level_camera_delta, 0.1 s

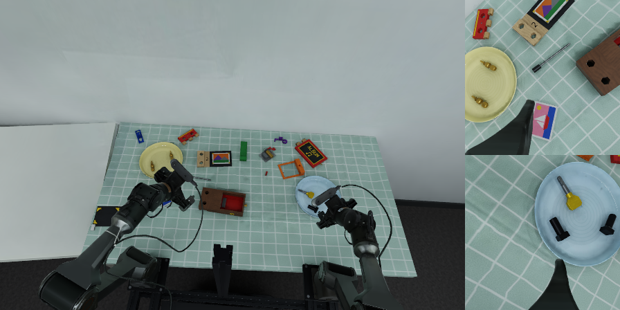R 356 890 335, 0 86 50, 83 -28 49, 51. L -151 834 390, 23 82 52, 68 25 -69, 100. Camera 1025, 2 85 53, 100 -3 0

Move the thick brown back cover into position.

R506520515482481497489 L538509515489520512500
